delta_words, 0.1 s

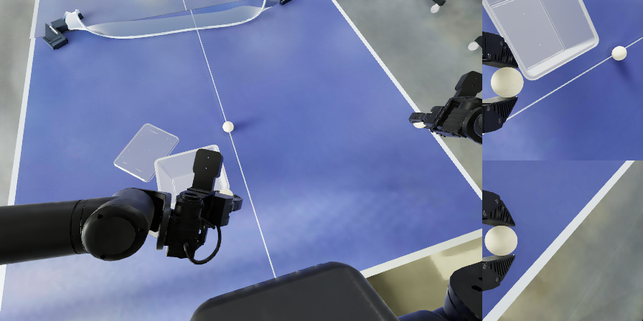R 637 681 470, 27 81 51, 88 0 -47, 39. L -42 591 169, 13 91 39, 97 -4 -24, 39. Camera 747, 0 91 42, 100 0 0

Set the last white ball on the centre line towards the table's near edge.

R right 0 tipaway 0 close 4 L right 23 down 19 near 18 tipaway 2 cw 6 tipright 1 close 4
